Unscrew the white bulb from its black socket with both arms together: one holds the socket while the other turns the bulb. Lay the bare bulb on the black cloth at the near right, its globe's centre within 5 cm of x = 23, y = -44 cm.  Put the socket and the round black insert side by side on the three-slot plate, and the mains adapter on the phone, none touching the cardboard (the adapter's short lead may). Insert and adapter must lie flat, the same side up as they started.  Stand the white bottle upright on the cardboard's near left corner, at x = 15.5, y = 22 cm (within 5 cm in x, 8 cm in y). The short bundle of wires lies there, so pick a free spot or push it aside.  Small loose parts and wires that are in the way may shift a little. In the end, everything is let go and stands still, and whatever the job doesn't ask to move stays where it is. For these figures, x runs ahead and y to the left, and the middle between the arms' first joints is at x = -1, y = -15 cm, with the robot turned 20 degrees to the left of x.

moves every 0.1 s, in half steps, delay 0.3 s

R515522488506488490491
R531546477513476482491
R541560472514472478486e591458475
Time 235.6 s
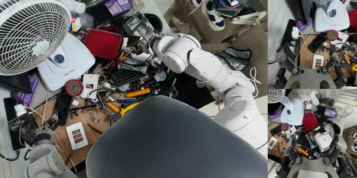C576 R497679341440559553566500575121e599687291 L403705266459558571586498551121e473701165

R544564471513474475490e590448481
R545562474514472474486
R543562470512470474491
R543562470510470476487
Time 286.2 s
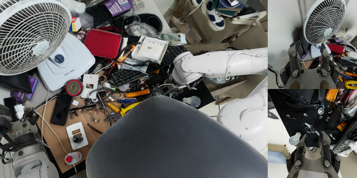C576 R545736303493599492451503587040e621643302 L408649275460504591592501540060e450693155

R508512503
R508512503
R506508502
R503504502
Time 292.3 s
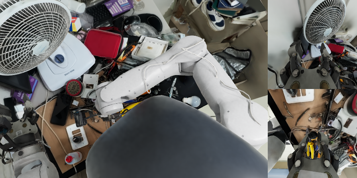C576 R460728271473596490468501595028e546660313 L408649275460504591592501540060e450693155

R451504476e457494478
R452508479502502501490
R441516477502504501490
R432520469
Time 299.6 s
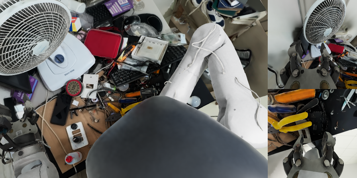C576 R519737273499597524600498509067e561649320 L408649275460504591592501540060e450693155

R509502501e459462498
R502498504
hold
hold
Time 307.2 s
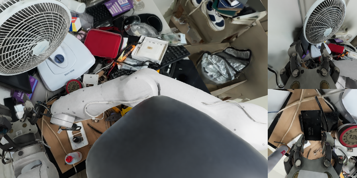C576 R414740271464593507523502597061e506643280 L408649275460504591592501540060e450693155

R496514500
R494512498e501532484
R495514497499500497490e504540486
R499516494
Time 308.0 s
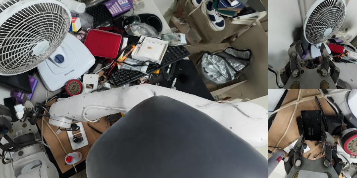C576 R412745272465594508521499598061e506654273 L408649275460504591592501540060e450693155

hold
hold
hold
hold
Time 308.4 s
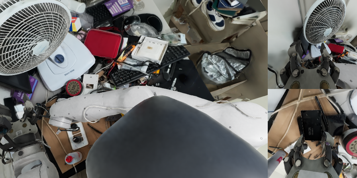C576 R412746271466594507522501598061e506655273 L408649275460504591592501540060e450693155

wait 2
R500500500501500498516
R500500500501500498516
R500502496497500501513
hold
R501500506
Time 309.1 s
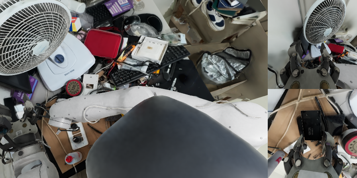C576 R412746271466594507522500598073e506656272 L408649275460504591592501540060e450693155

R500498504
hold
R509476501
R518454497
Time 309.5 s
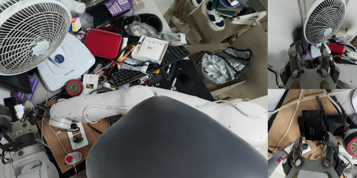C576 R412746271466594507522501598075e506656273 L408649275460504591592501540060e450693155

R521434501
R523426505
R526418507
R528414508
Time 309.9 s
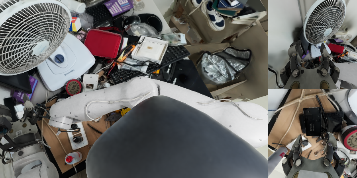C576 R415740270466594507522501598075e508652280 L408649275460504591592501540060e450693155

R515446507
R502480504
R502498501
hold
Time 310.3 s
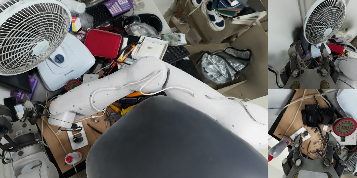C576 R420726271466594507522501598075e512643291 L408649275460504591592501540060e450693155

hold
hold
hold
hold
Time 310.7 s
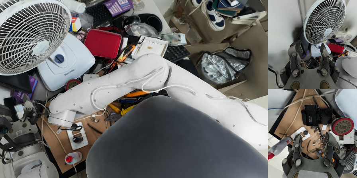C576 R420724271466594507522501598075e513642292 L408649275460504591592501540060e450693155

hold
hold
hold
hold
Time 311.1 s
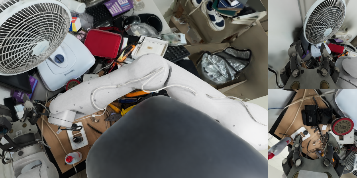C576 R420724271466594507521501598075e513642292 L408649275460504591592501540060e450693155

hold
hold
hold
hold
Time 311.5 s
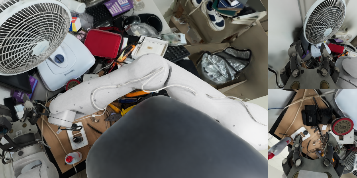C576 R420724271466594507521501598075e513642292 L408649275460504591592501540060e450693155

hold
hold
hold
hold
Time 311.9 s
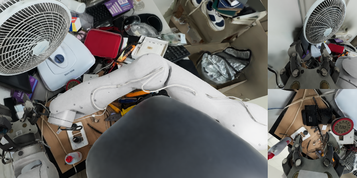C576 R420724271466594507521501598075e513642292 L408649275460504591592501540060e450693155

done
